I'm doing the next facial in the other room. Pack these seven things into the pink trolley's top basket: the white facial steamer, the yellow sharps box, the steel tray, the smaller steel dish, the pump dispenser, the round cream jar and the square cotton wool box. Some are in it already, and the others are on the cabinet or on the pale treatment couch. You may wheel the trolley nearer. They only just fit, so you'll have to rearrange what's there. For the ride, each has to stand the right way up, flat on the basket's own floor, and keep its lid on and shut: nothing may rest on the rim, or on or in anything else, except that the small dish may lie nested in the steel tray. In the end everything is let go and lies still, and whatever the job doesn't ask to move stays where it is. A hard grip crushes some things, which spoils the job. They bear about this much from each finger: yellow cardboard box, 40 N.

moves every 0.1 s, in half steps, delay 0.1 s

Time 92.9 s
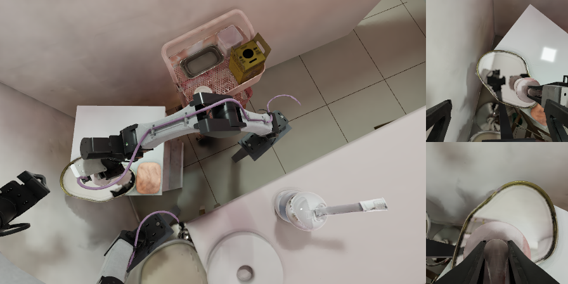C579 R408683258436563457445501584020 L387637251472589536578499563090

R499476499
R500456500
R501438501
R503416503
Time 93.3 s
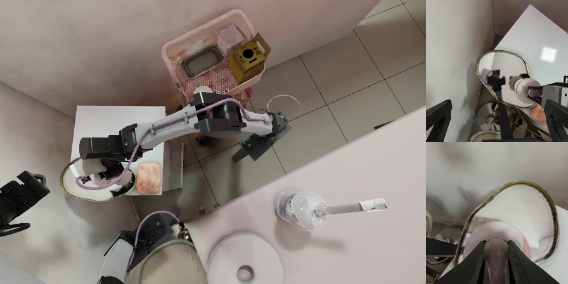C579 R408682258437564456445502583020 L387637251472589536578499563090

R506402502
R507414501
R509428502500502506490
R507442504500502506490
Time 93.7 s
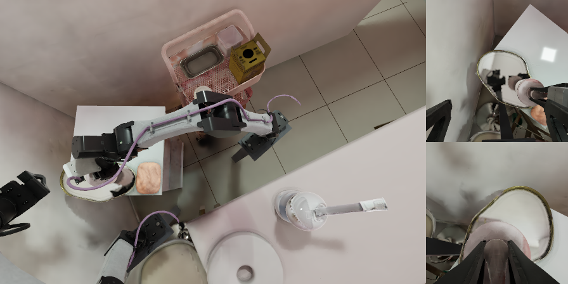C579 R408676257438565456445503583020 L387637251472589536578499563090

R506444505499502507490
R502438504499502510490
R500436503499502513490
R500436503499502513490
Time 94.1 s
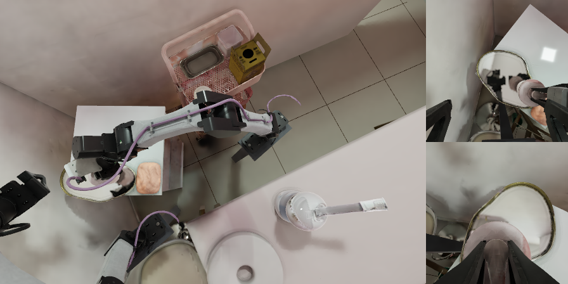C579 R409677258439567457445504583020 L387637251472589536578499563090

R497442503499502513490
R497462503501502508490
R497490503
R497512503
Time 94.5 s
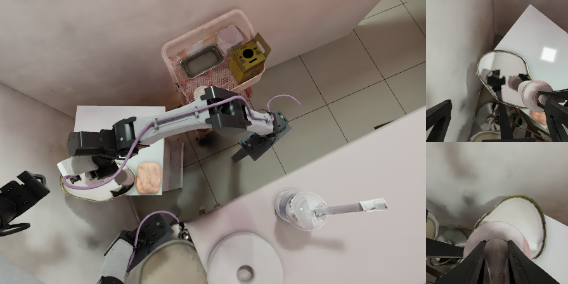C579 R409667258435562456445501583020 L387637251472589536578499563090

R497520503
R499518501
R499518501
R500518500
